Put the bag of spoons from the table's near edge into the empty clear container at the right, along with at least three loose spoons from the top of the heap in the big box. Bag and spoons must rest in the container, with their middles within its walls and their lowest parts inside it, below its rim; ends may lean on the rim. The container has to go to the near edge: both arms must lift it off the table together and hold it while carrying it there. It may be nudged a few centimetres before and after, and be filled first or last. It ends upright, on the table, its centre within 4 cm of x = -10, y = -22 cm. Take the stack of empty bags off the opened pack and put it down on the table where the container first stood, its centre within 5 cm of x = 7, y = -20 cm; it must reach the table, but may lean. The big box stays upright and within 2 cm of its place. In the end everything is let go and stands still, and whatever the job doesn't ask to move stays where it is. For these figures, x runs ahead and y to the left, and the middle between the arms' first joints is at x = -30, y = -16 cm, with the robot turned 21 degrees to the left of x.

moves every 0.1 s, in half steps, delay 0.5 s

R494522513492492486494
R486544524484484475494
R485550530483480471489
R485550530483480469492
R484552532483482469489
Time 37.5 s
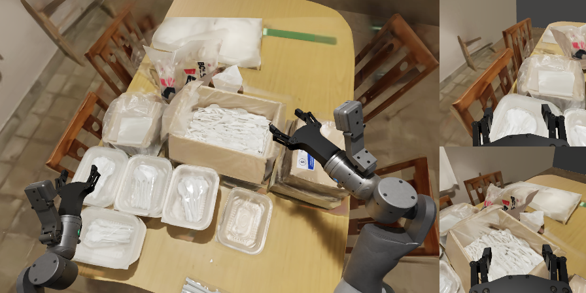C566 R539620322445526580583501556073e567648205 L402654303483525595598498518072e438651164

R482550531483480471493
R485550530483480471489
R488550532483482469492
R486550532483482469489e541430578
R486548532483480469493e531424579
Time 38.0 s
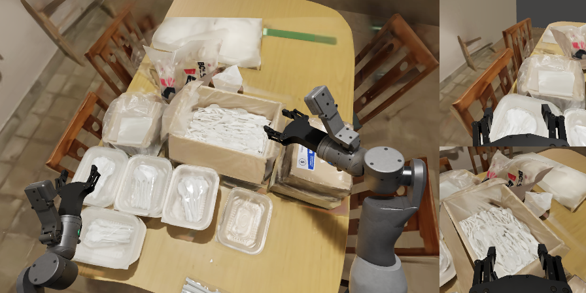C566 R535631328443549567573492568059e581642217 L402654303483525595598498518072e438651164

R492550533484482467489
R488548532483482469492
R486546532483482471489
R488544534483482471493e466430577
R484546534483480471489e452428577
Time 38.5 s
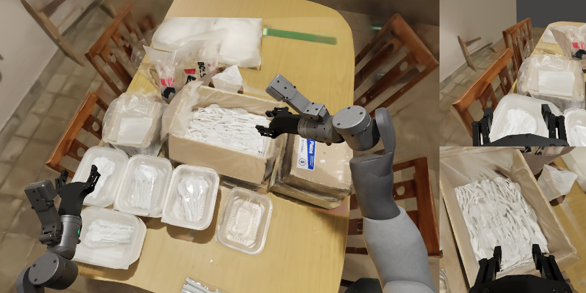C566 R531643334448570549558487580045e591629234 L402654303483525595598498518072e438651164

R491548537486482467492
R487550530488486476491
R484546524491490484494
R491542517492494488500
R490532510495496491500e460476519
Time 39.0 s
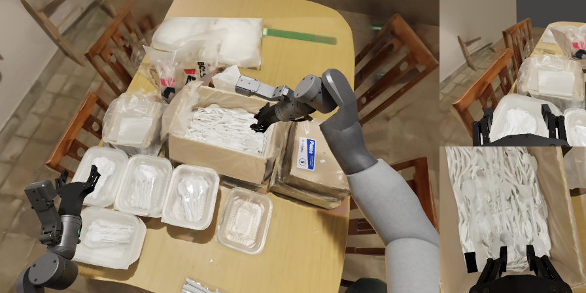C566 R527659342466590526537488592027e585613254 L402654303483525595598498518072e438651164

R495522507497498493500e477476514
R503518507
R499516506
R497518504
R498516502
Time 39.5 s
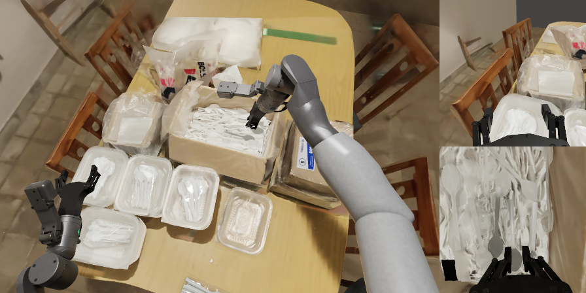C566 R524671348480597514525491597016e569605265 L402654303483525595598498518072e438651164

R498514502
R498514502
R496514501e497492504
R498512502e499490504
R508504503
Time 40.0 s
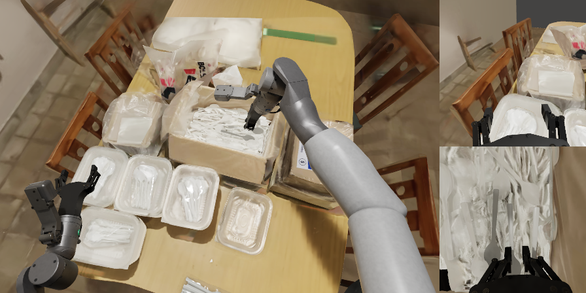C566 R523676349482598513524491597016e565602267 L402654303483525595598498518072e438651164

R504500501
hold
hold
hold
hold
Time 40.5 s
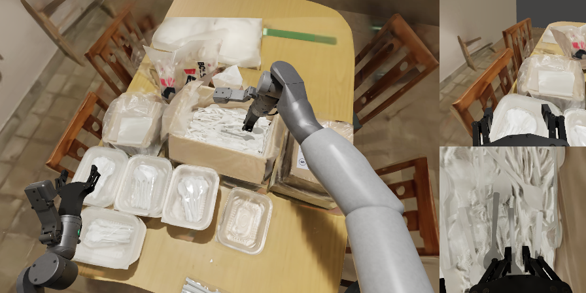C566 R522679349482597513524492597016e563602268 L402654303483525595598498518072e438651164

R500506498498500502500
R499510494496498501500
R497510493494498501500
R495510495
R496512499
R496512499
R496512499
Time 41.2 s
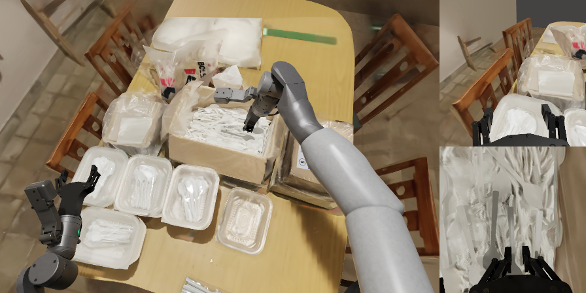C566 R523680349482598512523492597016e563602268 L402654303483525595598498518072e438651164

R496514501
R496516501
R500500500
R500500500500500500500
hold
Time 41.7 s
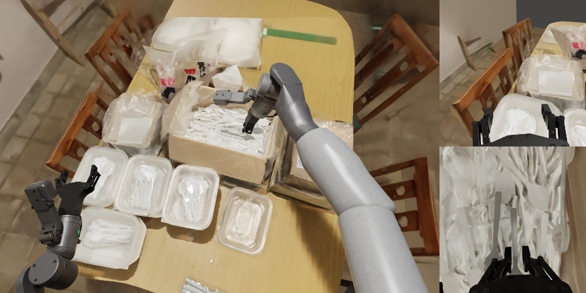C566 R522682349481598510523495597016e560602268 L402654303483525595598498518072e438651164

hold
R498504500500500500494
R498508500500500500494
R498506500500500500488
R500504500500500500491
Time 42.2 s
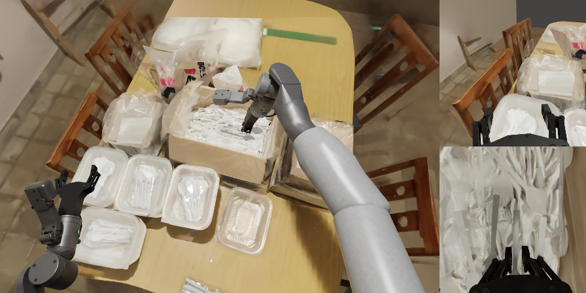C566 R522683350481598511523494597015e558601268 L402654303483525595598498518072e438651164

R504502501500500500495
R504500501500500500495
R502500500500500500495
R500452498
R499404496
R494380501
